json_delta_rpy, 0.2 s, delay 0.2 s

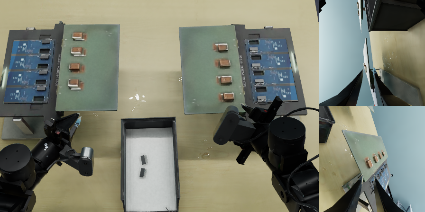R 338 -210 165, 83 29 -48, 56 -40 72, 24. L 336 171 139, 84 -49 -24, -20 14 -97, 24. Camera 2 -23 958, 41 0 -91, -2 -100 -1

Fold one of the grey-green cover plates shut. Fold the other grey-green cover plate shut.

{"right": {"position": {"x": -4.1, "y": 8.1, "z": -13.3}, "rotation": {"roll": -7.0, "pitch": -7.1, "yaw": 4.8}}, "left": {"grip": 0.27}}
